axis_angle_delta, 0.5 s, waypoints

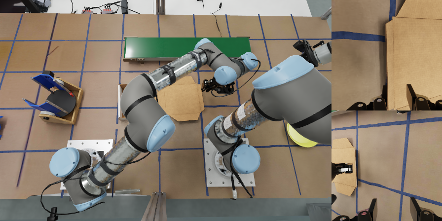R 392 -574 217, -4 52 -85, 8 -85 -53, 48. L 392 -272 70, -3 40 -92, -7 91 40, 31. Camera -30 -29 987, 31 -1 -95, -1 -100 1

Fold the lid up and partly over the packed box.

right position: 0.0 0.0 0.0; rotation: 0.27 -0.36 0.90 0.1; gripper: 4.8
left position: -0.1 0.6 -4.5; rotation: 0.89 0.45 0.05 0.3; gripper: 3.0
